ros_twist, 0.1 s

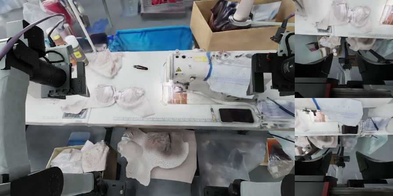R 274 -295 310, 45 2 -89, -2 -100 -3, 87. L 272 303 296, 44 1 -90, 8 -100 3, 84. Camera -2 3 700, 54 11 -84, 6 -99 -9

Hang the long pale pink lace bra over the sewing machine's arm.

right_twist: {linear: {x: 0.000, y: 0.000, z: 0.000}, angular: {x: 0.00, y: 0.00, z: 0.00}}
right_gripper: {position: 0.087}
left_twist: {linear: {x: 0.034, y: 0.087, z: -0.130}, angular: {x: -0.32, y: 0.11, z: 1.07}}
left_gripper: {position: 0.074}
